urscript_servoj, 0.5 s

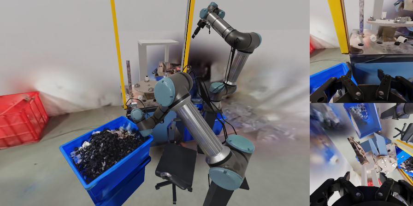R joints -141 -81 -71 -98 112 -48, 259 -721 1181, 49 -1 -87, 0 100 -1, 88. L joints 61 -41 101 -200 -119 -158, 668 -26 644, 35 -75 -56, -90 -43 1, 78. Camera 292 887 1325, 19 -84 -51, -98 -22 0
servoj([-2.4658, -1.4126, -1.2452, -1.7087, 1.9514, -0.8316]) # right
rq_move(0) # right
servoj([1.0631, -0.7137, 1.7612, -3.4931, -2.0789, -2.7642]) # left
rq_move(28) # left

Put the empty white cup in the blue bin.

servoj([0.9121, -0.6271, 1.5224, -3.4661, -2.1091, -2.8260]) # left
rq_move(30) # left
